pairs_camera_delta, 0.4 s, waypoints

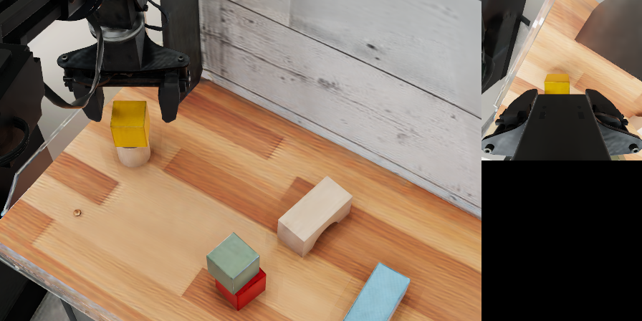R -90 -48 669, 1 55 83, 100 1 -2, 54. Camera 609, 0 -55 -83

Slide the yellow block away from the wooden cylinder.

position x=-4 y=+10 z=+21 rotation rx=+0.0 ry=-0.2 rz=-0.3 grip=+1
